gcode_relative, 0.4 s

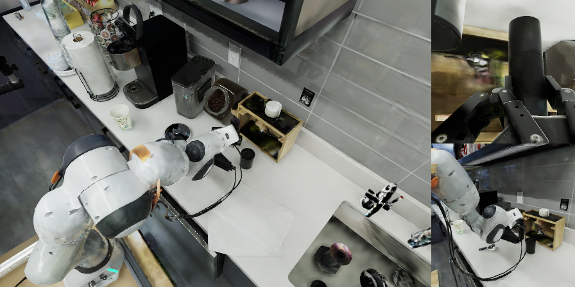R 684 33 117, 76 25 -59, -33 94 -2, 41. Camera 201 -421 956, 37 45 -81, 77 -64 0

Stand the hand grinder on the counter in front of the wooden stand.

G91 G1 X1.1 Y0.7 Z-13.4 A0.1 B0.0 C-0.3 S1.0
